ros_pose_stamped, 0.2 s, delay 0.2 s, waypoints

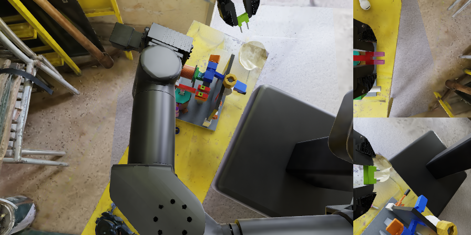R 329 -191 269, -52 16 -84, 60 77 -23, 32. L 482 57 201, 18 3 -98, 13 -99 -1, 22. Camera 314 268 913, 9 -18 -98, -90 -44 0
right_pose: {position: {x: 0.3289, y: -0.1911, z: 0.2686}, orientation: {x: -0.342, y: -0.897, z: 0.019, w: 0.280}}
right_gripper: {position: 0.0316}
left_pose: {position: {x: 0.4820, y: 0.0575, z: 0.2013}, orientation: {x: -0.994, y: -0.063, z: -0.090, w: 0.008}}
left_gripper: {position: 0.0219}

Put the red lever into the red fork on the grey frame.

right_pose: {position: {x: 0.3294, y: -0.1910, z: 0.2690}, orientation: {x: -0.341, y: -0.897, z: 0.019, w: 0.280}}
right_gripper: {position: 0.0000}
left_pose: {position: {x: 0.4495, y: 0.0523, z: 0.2082}, orientation: {x: -0.994, y: -0.061, z: -0.090, w: 0.008}}
left_gripper: {position: 0.0000}
